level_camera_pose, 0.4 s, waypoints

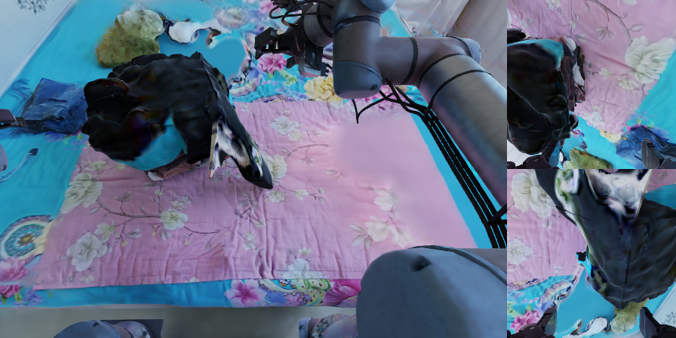R 51 405 619, -46 73 50, -89 -41 -20, 87. L -558 472 428, 15 73 66, -87 41 -26, 87. Camera 828, 1 82 57, 100 -1 0
R513601405454573550411459480087 L361618357515573566413541474087

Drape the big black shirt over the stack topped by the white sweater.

done
